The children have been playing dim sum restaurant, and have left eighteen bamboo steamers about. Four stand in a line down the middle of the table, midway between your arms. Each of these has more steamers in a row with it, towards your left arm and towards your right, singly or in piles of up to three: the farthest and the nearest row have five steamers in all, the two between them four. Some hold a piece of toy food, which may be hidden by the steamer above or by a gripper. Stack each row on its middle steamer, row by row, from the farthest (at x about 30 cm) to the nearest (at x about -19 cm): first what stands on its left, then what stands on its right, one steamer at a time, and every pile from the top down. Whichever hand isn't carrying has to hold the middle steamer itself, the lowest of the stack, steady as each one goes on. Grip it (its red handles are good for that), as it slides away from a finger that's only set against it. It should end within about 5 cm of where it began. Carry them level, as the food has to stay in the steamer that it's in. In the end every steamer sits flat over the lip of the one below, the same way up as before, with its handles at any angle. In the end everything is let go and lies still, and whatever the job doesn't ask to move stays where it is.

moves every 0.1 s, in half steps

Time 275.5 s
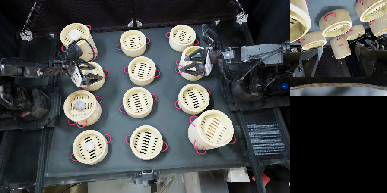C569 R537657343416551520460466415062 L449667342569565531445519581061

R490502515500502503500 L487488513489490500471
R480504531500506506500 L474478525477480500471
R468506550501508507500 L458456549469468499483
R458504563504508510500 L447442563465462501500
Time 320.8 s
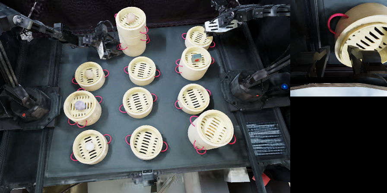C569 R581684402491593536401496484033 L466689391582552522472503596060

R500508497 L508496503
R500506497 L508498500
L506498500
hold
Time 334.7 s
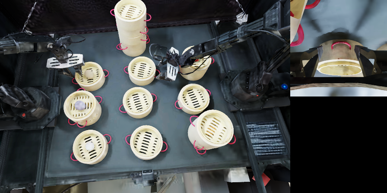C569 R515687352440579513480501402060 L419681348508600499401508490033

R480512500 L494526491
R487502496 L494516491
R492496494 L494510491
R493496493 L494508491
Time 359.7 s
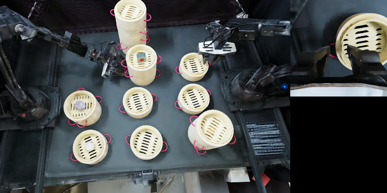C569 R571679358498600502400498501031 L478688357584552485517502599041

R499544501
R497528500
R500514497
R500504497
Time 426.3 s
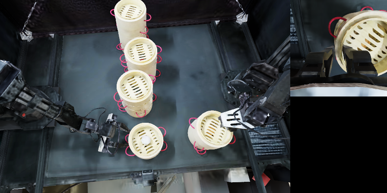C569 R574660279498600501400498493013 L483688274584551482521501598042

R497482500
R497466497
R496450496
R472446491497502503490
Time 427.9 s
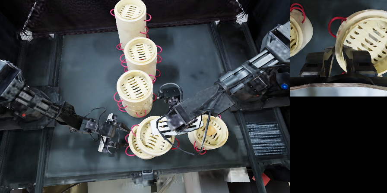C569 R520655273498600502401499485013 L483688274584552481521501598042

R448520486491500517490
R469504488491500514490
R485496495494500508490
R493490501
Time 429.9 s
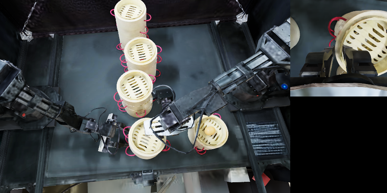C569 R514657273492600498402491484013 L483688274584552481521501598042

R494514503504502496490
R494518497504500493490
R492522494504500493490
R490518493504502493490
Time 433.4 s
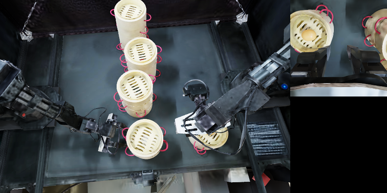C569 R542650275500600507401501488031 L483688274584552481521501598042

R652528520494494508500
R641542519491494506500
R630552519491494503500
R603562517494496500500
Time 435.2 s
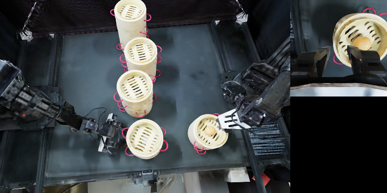C569 R574664279497600501401497485031 L483688274584552481521501598042

R500538503
R500546500
R499546501
R497530500
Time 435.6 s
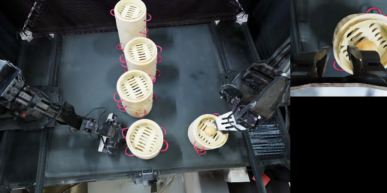C569 R574671279497600501401497485031 L483688274584552481521501598042

R497514500
R499506501
R499502501
hold
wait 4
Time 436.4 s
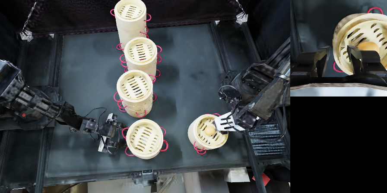C569 R574672279497600501401497485031 L483688274584552481521501598042

R499500501500500500469
R499500501500500500469
R499500501500500500483
R497500500500500500488
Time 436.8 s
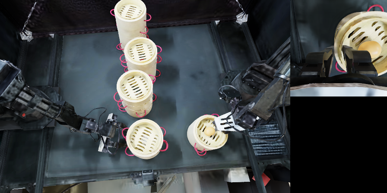C569 R574672279497600501401497485013 L483688274584552481521501598042

R500498500500500500488
R499498499500500500488
R499490499
R499484499
R499466499
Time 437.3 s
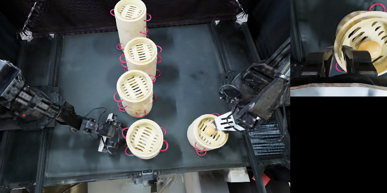C569 R574671280498600503401499485013 L483688274584552481521501598042

R496452496
R472432491
R451420489496502501490
R420410489496504501490
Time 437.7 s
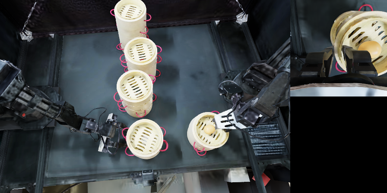C569 R569661279498600502401499485013 L483688274584552481521501598042

R403408488
R384410489
R376410489499498501490
R369420491497494503490
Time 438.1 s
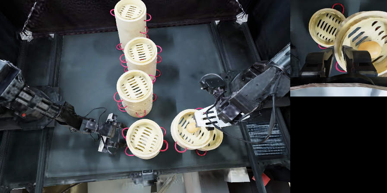C569 R552648278499600502401499485013 L483688274584552481521501598042

R366430491497492503490
R367452492497492503490
R370468492497492503490
R384492489496492504490
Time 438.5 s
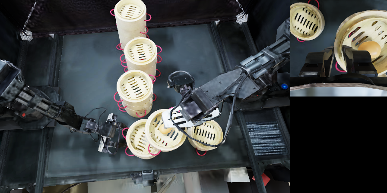C569 R526641276499600502402499478013 L483688274584552481521501598042

R397506488494494508490
R428516486493496513490
R451520484491498517490
R475506488491498514490
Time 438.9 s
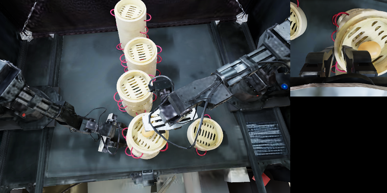C569 R514646275494600499403494477013 L483688274584552481521501598042

R490496493496498507490
R499490499
R501488499
R500486497
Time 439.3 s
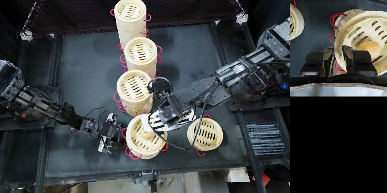C569 R513647274493600499403493476013 L483688274584552481521501598042

R500486497
R500486497
R500486497
R499486499
R500488497
R500490497
R500494500
R499496499
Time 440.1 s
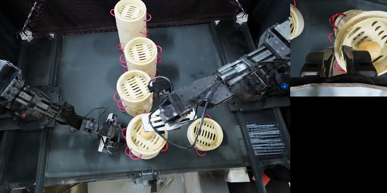C569 R513645274492600498403492476013 L483688274584552481521501598042

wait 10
R499508499501502499490
R497514497501502496490
R493518496503500494490
R493524496503500492490
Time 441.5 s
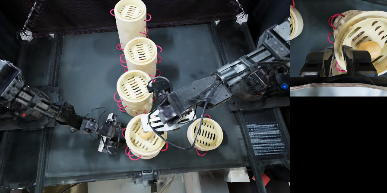C569 R513645274492600498403492476013 L483688274584552481521501598042

R493526496506500489490
R492524497506500489490
R494522497506500489490
R496520499506500489490
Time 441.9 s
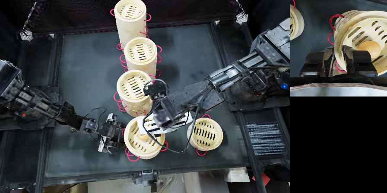C569 R511647273497600501403497476013 L483688274584552481521501598042

R499516501504500490490
R500514500503500494490
R501514501
R499514501
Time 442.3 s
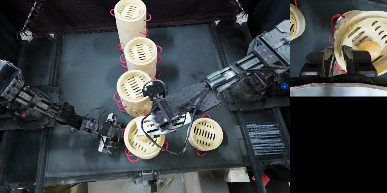C569 R511647273499600501403499476013 L483688274584552481521501598042

R500514503
R500510503
R500508503
R500506503
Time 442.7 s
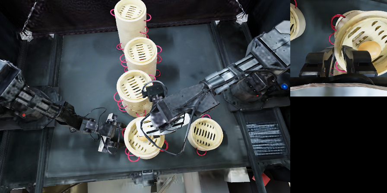C569 R511649273500600502403500476013 L483688274584552481521501598042

R500504503
R500504503
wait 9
R501502499500500500520
R500500500500500500520
R501488501501500499515
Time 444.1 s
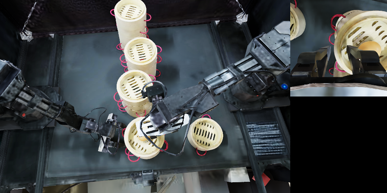C569 R511649273500600502403501476030 L483688274584552481521501598042

R501472501
R499450499
R496436496
R516446499500502500500
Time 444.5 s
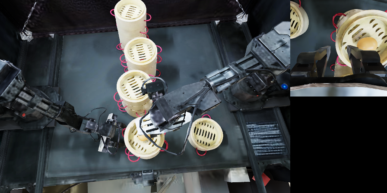C569 R512643273502600504403503476031 L483688274584552481521501598042

R538462499501504499500
R565478501504506499500
R586492500506504500500
R602510499507504502500
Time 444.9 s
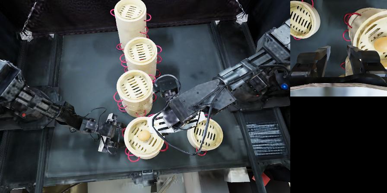C569 R520642275505600507402506479031 L483688274584552481521501598042

R609524501507504504500
R617540503504502507500
R622550505501500507500
R620558506497500508500
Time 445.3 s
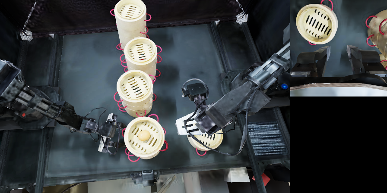C569 R540650276503599511402505482031 L483688274584552481521501598042

R619566508496500510500
R613570508491500508500
R609574506489498508500
R593572507489498505500
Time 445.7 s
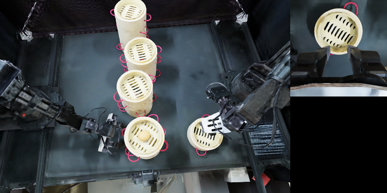C569 R560662278498600507402499482031 L483688274584552481521501598042

R583572506489500503500
R565568504492504500500
R548560504494506497500
R528538500
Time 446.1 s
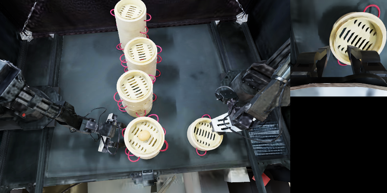C569 R572674279496600501401497484031 L483688274584552481521501598042

R516518499
R510510499
R508506500
R507506499
R507506499
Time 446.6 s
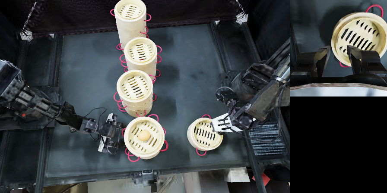C569 R572675279497600501401497485031 L483688274584552481521501598042

R506506500
R506504500
hold
hold
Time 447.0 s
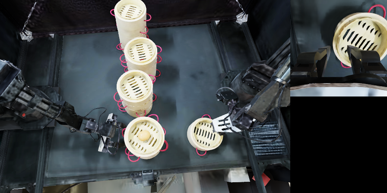C569 R573676279497600501401498485031 L483688274584552481521501598042

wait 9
R500516500
R500534500
R499544499
R497544500
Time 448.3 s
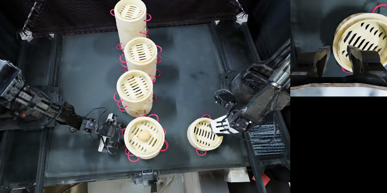C569 R573681279498600501401498485031 L483688274584552481521501598042

R499530501
R499512501
hold
hold
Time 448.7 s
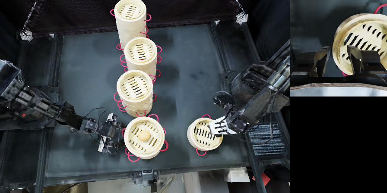C569 R573684279498600501401498485031 L483688274584552481521501598042

hold
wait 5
R500500500500498500469
R500502500500500500469
R500500500500500500483
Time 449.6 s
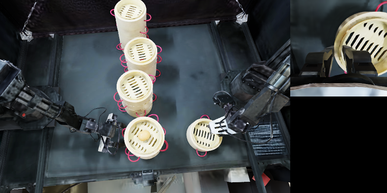C569 R573684279498600501401498485013 L483688274584552481521501598042

R500500500500500500488
R501500501500498500488
R500498500499500501488
R500488500
R499480499
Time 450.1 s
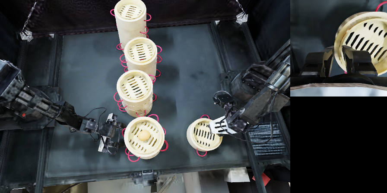C569 R573684279498600502401498485013 L483688274584552481521501598042

R489450497
R475424491
R458392485
R448374484496498501490
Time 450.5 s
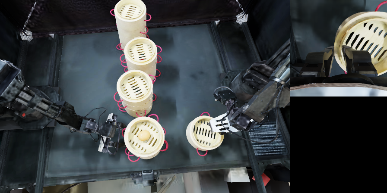C569 R570671279498600503401499484013 L483688274584552481521501598042

R435358485
R428350486
R420350489
R414354489497500503490
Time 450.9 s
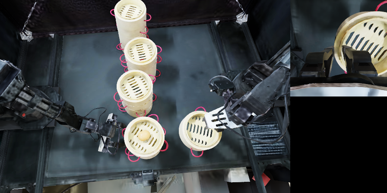C569 R559650277498600502402499483013 L483688274584552481521501598042

R404370490
R397384491
R388410491
R386430491
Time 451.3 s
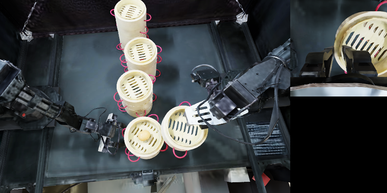C569 R539630276499600502402499482013 L483688274584552481521501598042

R386458491
R388478491497504503490
R401498493496504504490
R412510490496504507490
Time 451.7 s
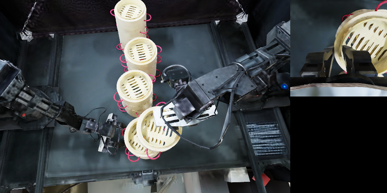C569 R521630274500600502401500484012 L483688274584552481521501598042

R437518486493502513490
R455520485491500517490
R476506490493500513490
R490496496496498507490
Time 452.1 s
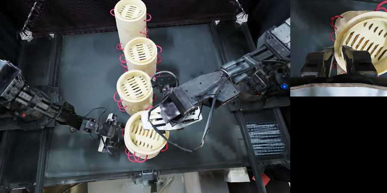C569 R514635272494600499401494485012 L483688274584552481521501598042

R497490500
R499486499
R500486500
R500486500
R500486500
R499488499
R500488500
R500488500
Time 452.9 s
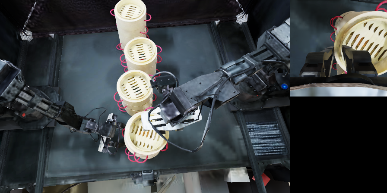C569 R514635272494600499401494484012 L483688274584552481521501598042

R497490500
R500494500
R499494501
R499496501
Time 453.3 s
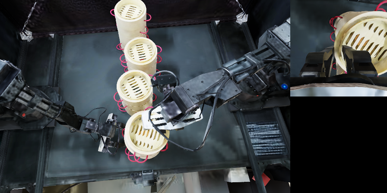C569 R514634272493600498402493484012 L483688274584552481521501598042

hold
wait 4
R496508499501502499490
R493514498
R490518498504500496490
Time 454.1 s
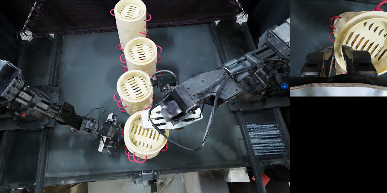C569 R513633272492600498402492484012 L483688274584552481521501598042

R490524496506500492490
R490528498506502489490
R492526497506500489490
R493522498506502489490
